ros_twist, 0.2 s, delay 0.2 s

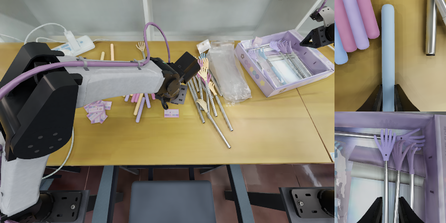R 551 -498 116, 51 11 -85, 32 -94 7, 16. L 367 32 16, 39 -10 -92, -25 -97 0, 11. Camera 43 60 530, 45 -1 -89, -1 -100 1

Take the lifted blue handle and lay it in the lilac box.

right_twist: {linear: {x: -0.077, y: 0.251, z: 0.033}, angular: {x: 0.54, y: 0.25, z: -0.11}}
right_gripper: {position: 0.036}
left_twist: {linear: {x: 0.003, y: -0.017, z: 0.153}, angular: {x: -0.40, y: -0.05, z: 0.09}}
left_gripper: {position: 0.000}
